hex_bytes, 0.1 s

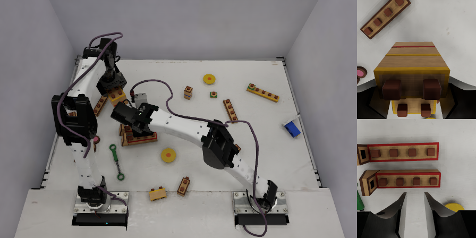R -134 874 430, -8 86 50, 99 0 16, 26. L -272 826 606, -21 93 30, 82 0 57, 64. Camera 965, 1 87 49, 100 -1 0

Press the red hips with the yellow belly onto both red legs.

7E1805855800800800B5D800800800800800800C18
